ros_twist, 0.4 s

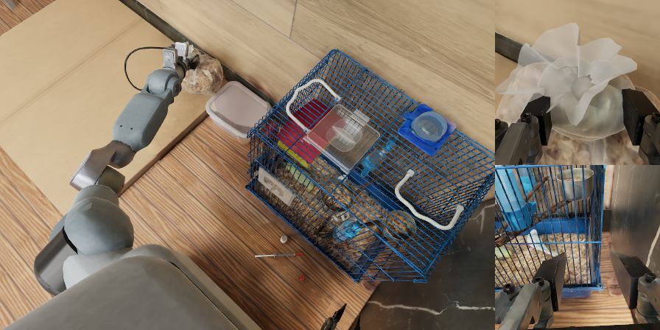R 249 -252 359, 91 0 -42, 0 -100 0, 41. L 609 707 282, 75 45 -49, 52 -86 0, 48. Camera 133 -1 1197, 27 24 -93, 66 -75 0

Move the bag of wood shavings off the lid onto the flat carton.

right_twist: {linear: {x: 0.000, y: 0.000, z: 0.000}, angular: {x: 0.00, y: 0.00, z: 0.00}}
right_gripper: {position: 0.040}
left_twist: {linear: {x: -0.008, y: 0.097, z: -0.139}, angular: {x: 0.00, y: 0.00, z: 0.08}}
left_gripper: {position: 0.003}
